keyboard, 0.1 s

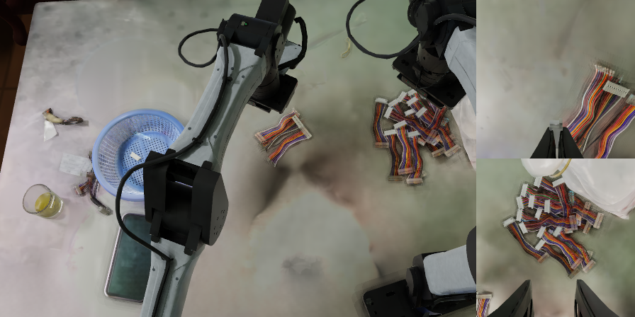R 221 671 357, 18 97 16, 69 0 -72, 31. L -33 799 414, 4 99 10, 88 2 -48, 6. Camera 864, -10 93 36, 99 11 0

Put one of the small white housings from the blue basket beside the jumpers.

L> d1 f4 w1 x6
